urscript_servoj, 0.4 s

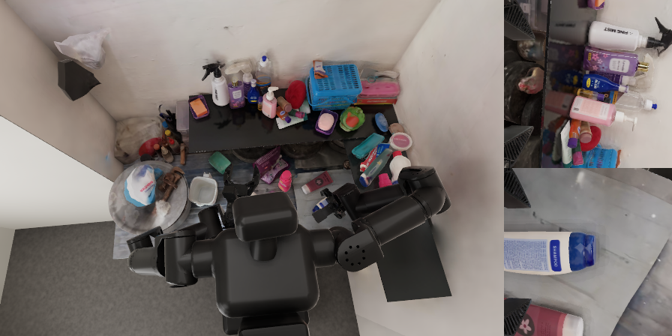R joints -117 -67 179 -136 6 43 17, 223 -357 67, 18 -5 -98, 88 46 14, 99. L joints -11 48 -69 -133 32 -6 60, 382 35 302, 96 -24 -15, -22 -96 17, 97. Camera -34 20 1391, 34 -1 -94, -8 -100 -2
servoj([-2.0413, -1.1711, 3.1179, -2.3766, 0.1085, 0.7427, 0.3045]) # right
rq_move(11) # right
servoj([-0.1982, 0.8311, -1.2064, -2.3172, 0.5649, -0.1060, 1.0534]) # left
rq_move(14) # left

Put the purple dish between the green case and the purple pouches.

rq_move(12) # right
servoj([-0.2171, 0.8204, -1.1816, -2.3018, 0.5795, -0.0666, 1.0583]) # left
